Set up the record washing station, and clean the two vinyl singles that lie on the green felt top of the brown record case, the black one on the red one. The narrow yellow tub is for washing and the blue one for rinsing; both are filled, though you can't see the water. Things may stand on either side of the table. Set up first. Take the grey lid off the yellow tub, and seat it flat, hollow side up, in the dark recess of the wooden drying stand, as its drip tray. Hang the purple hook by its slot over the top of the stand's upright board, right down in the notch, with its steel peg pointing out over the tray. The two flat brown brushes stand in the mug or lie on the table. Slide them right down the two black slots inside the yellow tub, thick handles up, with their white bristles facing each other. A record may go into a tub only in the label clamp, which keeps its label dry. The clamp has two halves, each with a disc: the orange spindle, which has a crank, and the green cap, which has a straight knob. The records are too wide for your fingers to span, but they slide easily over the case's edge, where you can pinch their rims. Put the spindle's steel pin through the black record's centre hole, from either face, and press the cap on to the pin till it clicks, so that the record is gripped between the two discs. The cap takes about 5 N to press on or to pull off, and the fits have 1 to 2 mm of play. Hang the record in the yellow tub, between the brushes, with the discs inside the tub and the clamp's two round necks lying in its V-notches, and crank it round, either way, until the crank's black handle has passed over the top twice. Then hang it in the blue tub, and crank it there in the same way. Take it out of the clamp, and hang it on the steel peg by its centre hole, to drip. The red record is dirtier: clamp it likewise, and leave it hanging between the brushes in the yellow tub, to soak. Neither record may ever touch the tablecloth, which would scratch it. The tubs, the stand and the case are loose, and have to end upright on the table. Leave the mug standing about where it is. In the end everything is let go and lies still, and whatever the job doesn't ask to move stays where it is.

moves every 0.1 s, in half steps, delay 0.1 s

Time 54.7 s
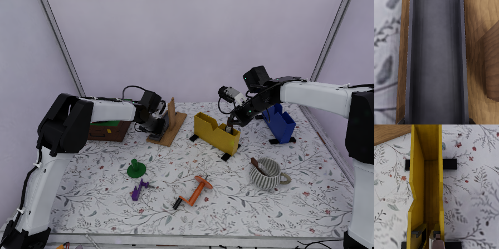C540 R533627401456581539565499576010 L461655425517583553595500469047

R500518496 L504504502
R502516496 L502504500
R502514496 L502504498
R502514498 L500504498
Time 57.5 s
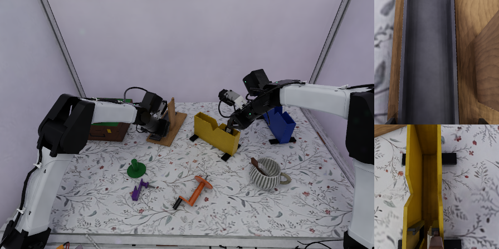C540 R534629401458582539566498575025 L462655425518582555595500468065

R513420508520512504500 L479380423492512513500
R526442517516524498500 L484344430498518514500
R534454470518550482500 L495306441509524513500
R538454418522572470500 L504274448519528508500
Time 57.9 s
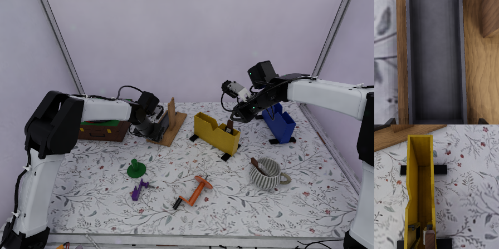C540 R536620402460579547569492572025 L457653412512590542594504465065

R533452373528586465505 L506258450525530507500
R530444361534592466505 L502252450528532505500
R544478376536598466500 L498262443529536507500
R563526386532602463500 L492276433529542511500
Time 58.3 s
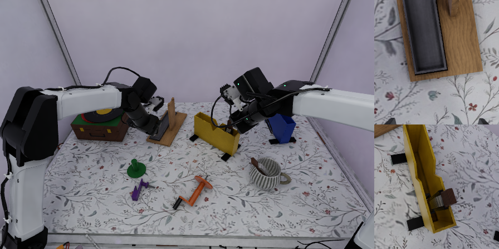C540 R534612381491575566586472543029 L457630401512591539587509451065

R569568391527598459500 L495306419528554521500
R564584397527590457500 L498330413527564527500
R558586412527578459500 L503360406526578533500
R551570425528566463500 L503382402526586537500
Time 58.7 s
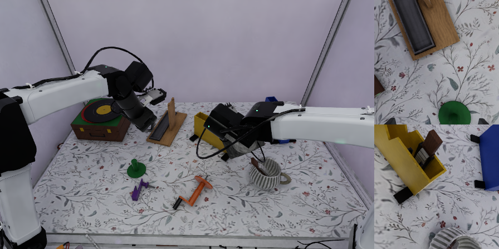C540 R537622366526570567589456511029 L457617390511593536572518432065

R539540444529552471500 L499396399526594539500
R527522457529540477500 L492408394523596543500
R523504472524526481500 L482420393521598545500
R524494485520514484500 L476428397521600545500
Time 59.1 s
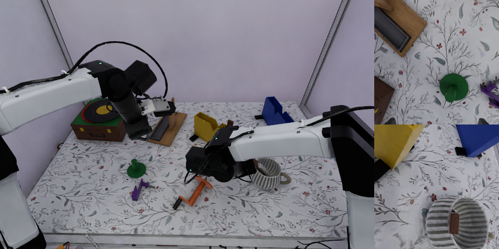C540 R539633357550561562583445487029 L460611373509594533531529409065

R523484495515506488500 L467432400519600542500
R516482500513502489500 L463432403520602540500
R514484502509498489500 L458432409518602538500
R512484501509498489500 L456436410516602538500
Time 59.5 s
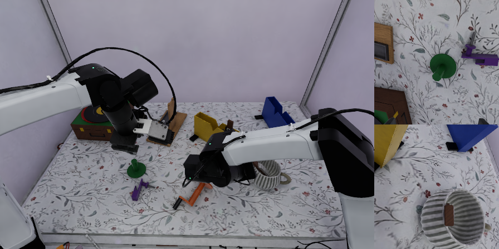C540 R541634356554558561581445480029 L458608357502596529479529407065

R510488501507496489500 L453442416516602536500
R506492499505498491500 L453446420516602536500
R504498498503498494500 L463460435519594530496
R502502498 L473472451519588524500
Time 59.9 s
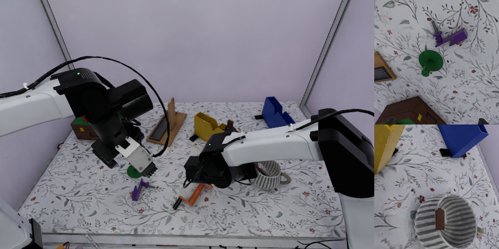C540 R542631356556553564579443478029 L454606343498596528433520428065

R502506498 L493508477518572516500
R502508498 L510538497517562512500
R502508498 L526564515518550504500
R502508498 L541576525518544498500
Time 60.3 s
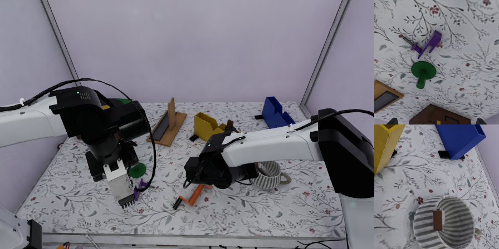C540 R542631356556552564579443478029 L450615336492596528411505455062

R500506498 L543578527519538494500
R500506498 L545578527519534494500
L539566527517530492500
L537554524517528492500
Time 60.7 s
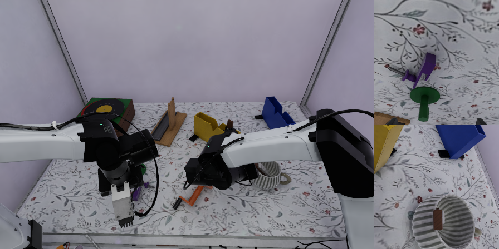C540 R542632356557552564578442478029 L450633335489596527405497470062

L532540524517524490500
L528530521515520492500
L528506521515516490500
L530486522515512488500
